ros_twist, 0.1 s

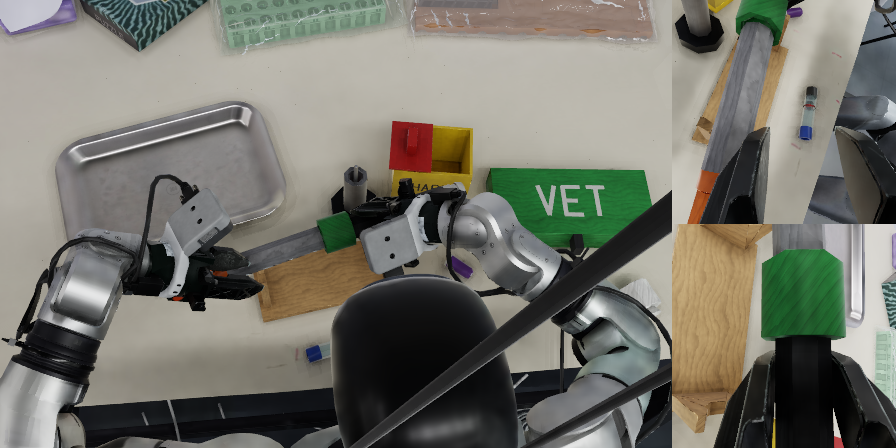R 324 -3 127, 40 69 -60, 70 19 69, 27. L 250 135 169, 12 -77 -62, -90 -36 27, 36. Camera -104 74 908, 48 -5 -87, -11 -99 0

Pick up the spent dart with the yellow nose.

right_twist: {linear: {x: -0.006, y: 0.042, z: -0.024}, angular: {x: 0.06, y: 0.01, z: -0.18}}
right_gripper: {position: 0.000}
left_twist: {linear: {x: -0.002, y: -0.006, z: -0.001}, angular: {x: 0.00, y: 0.00, z: 0.00}}
left_gripper: {position: 0.036}
